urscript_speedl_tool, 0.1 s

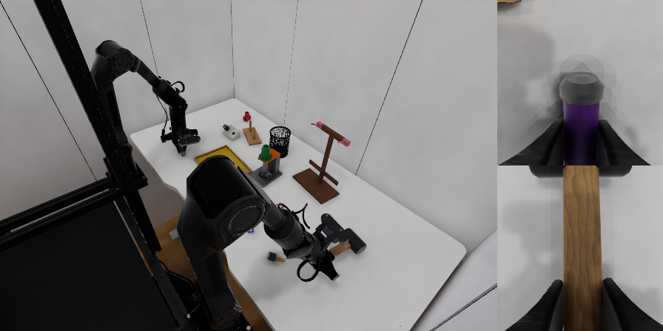R 203 642 358, 52 81 27, 47 -1 -88, 22. L -278 679 861, -9 100 1, -88 -7 -47, 17. Camera 696, 0 67 75, 100 0 0

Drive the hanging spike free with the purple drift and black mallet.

speedl(in_tool([-0.033, 0.001, 0.033, 0.00, 0.00, 0.00]), a=5) # right
rq_move(255) # right
speedl(in_tool([0.000, 0.000, 0.000, 0.00, 0.00, 0.00]), a=5) # left
rq_move(255) # left
